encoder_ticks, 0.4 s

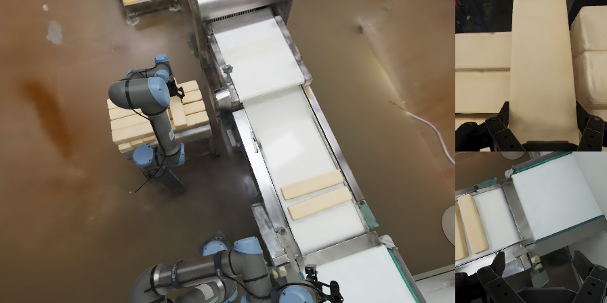R joints -113 -57 -99 -88 81 14, 235 -596 504, 34 -32 -88, -65 -76 2, 88. L joints -31 -110 -115 -72 86 170, 333 563 16, -18 -41 -89, -93 37 1, 79. Camera 107 -262 1493, 19 24 -95, 78 -62 0
758,1397,926,1050,2973,2205,88,1690,798,738,1233,3027,3985,79

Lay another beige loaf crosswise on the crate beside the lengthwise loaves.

758,1397,926,1050,2973,2205,88,1690,775,729,1258,3027,3985,79
